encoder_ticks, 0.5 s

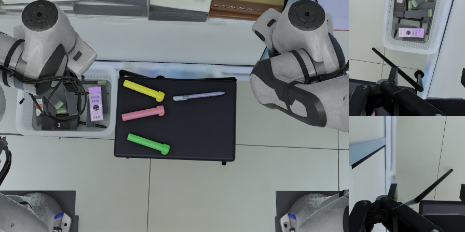R joints 29 -9 -14 -157 -4 148 -72, 375 -252 -157, -1 0 -100, -100 0 1, 89. L joints -30 -9 14 -157 4 148 63, 378 252 -156, 0 0 -100, 99 12 0, 89. Camera -3 -18 1145, 19 1 -98, 0 -100 -1
2381,1943,1893,261,2004,3728,1225,89,1710,1945,2210,264,2099,3728,2762,89

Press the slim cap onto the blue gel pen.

done
